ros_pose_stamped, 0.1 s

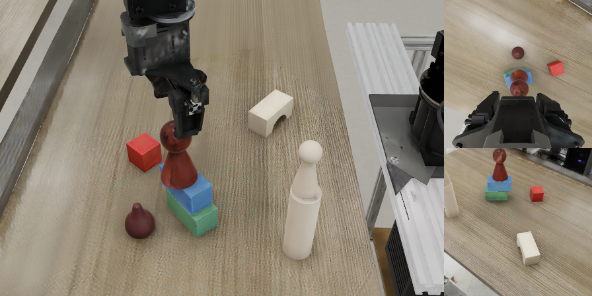R 318 117 156, 1 1 -100, 44 -90 -1, 50. Camera 266 493 460, 2 -72 -69, -100 -2 0
pose: {position: {x: 0.3176, y: 0.1174, z: 0.1561}, orientation: {x: -0.975, y: -0.223, z: -0.008, w: 0.005}}
gripper: {position: 0.0496}

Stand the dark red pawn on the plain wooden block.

pose: {position: {x: 0.3187, y: 0.1165, z: 0.1486}, orientation: {x: -0.975, y: -0.223, z: -0.008, w: 0.003}}
